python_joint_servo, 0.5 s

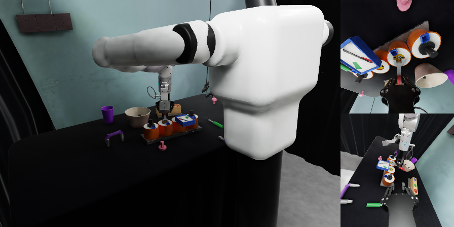R joints 83 67 -112 -83 47 -37 42, 437 -173 173, 17 87 -46, 91 4 42, 29. L joints -87 18 104 -80 52 -42 -45, 493 31 81, 28 -13 -95, 46 89 1, 14. Camera -438 532 525, 80 -46 -39, -50 -87 -1
right.servo_j([1.442, 1.161, -1.958, -1.441, 0.822, -0.649, 0.730])
right.gripper.move(0.029)
left.servo_j([-1.520, 0.322, 1.821, -1.399, 0.908, -0.736, -0.781])
left.gripper.move(0.014)

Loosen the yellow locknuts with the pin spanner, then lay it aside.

right.gripper.move(0.030)
left.servo_j([-1.484, 0.339, 1.778, -1.416, 0.680, -0.463, -1.072])
left.gripper.move(0.000)
